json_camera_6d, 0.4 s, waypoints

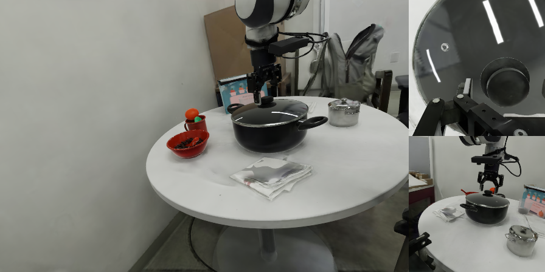R 206 -118 652, 21 89 40, -79 40 -47, 78. Camera 345, -21 -89 -40
{"arm": {"position": [0.206, -0.118, 0.652], "rotation": [0.580, 0.212, -0.786, -0.787, 0.395, -0.474], "gripper": 0.078}}

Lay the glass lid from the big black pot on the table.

{"arm": {"position": [0.207, -0.118, 0.652], "rotation": [0.581, 0.211, -0.786, -0.787, 0.394, -0.475], "gripper": 0.074}}
